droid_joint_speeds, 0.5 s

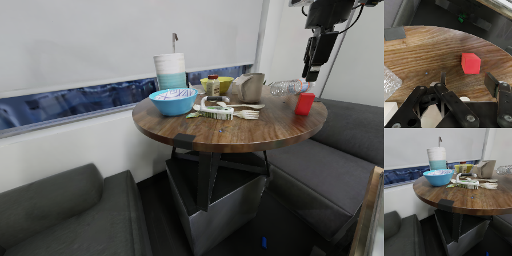R joints -5 -44 6 -151 2 106 -26, 315 6 103, -2 -3 -100, -44 90 -2, 64. Camera 184 489 168, 74 -47 -47, -57 -82 -7

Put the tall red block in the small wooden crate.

[0.01, -0.01, 0.01, -0.14, 0.01, 0.14, 0.01, 0.27]
